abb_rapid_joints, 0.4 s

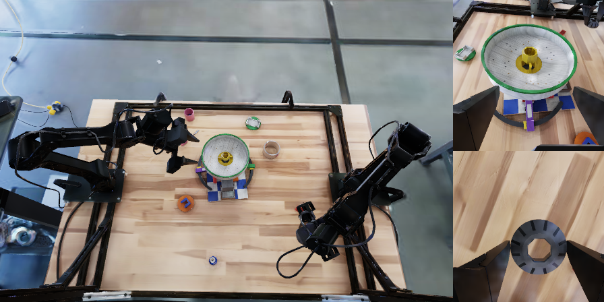R joints 48 79 44 -41 6 24, -182 -269 76, -10 23 -97, 92 39 -1, 58. L joints 22 68 41 -10 19 10, 76 112 183, -2 -81 -58, -100 -1 6, 79. Camera -314 6 1024, 42 0 -91, 1 -100 1
T_ROB_R: MoveAbsJ [48.1,78.6,44.4,-41.4,6.2,23.7], vmax, fine, tool0;
T_ROB_R: g_MoveTo 57.5;
T_ROB_L: MoveAbsJ [22.5,68.1,40.9,-9.9,19.0,10.0], vmax, fine, tool0;
T_ROB_L: g_MoveTo 78.7;

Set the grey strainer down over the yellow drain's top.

T_ROB_R: MoveAbsJ [41.9,76.5,45.7,-44.1,4.6,18.9], vmax, fine, tool0;
T_ROB_R: g_MoveTo 17.2;
T_ROB_L: g_MoveTo 79.8;
